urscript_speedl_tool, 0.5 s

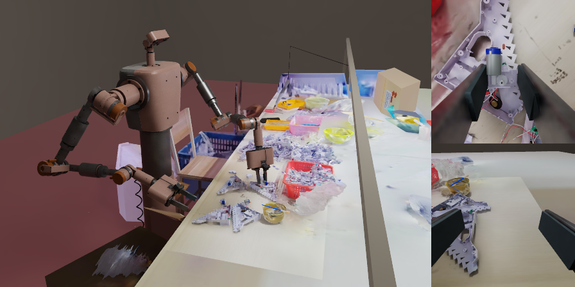R -107 763 1388, 88 35 -32, -35 1 -94, 78. L 231 828 1732, 10 97 -22, -88 -1 -47, 30. Camera 895, 0 34 94, 100 0 0

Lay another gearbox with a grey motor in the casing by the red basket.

speedl(in_tool([0.000, 0.000, 0.000, 0.00, 0.00, 0.00]), a=5) # right
rq_move(0) # right
speedl(in_tool([0.032, -0.008, 0.005, 0.02, 0.01, -0.05]), a=5) # left
rq_move(193) # left
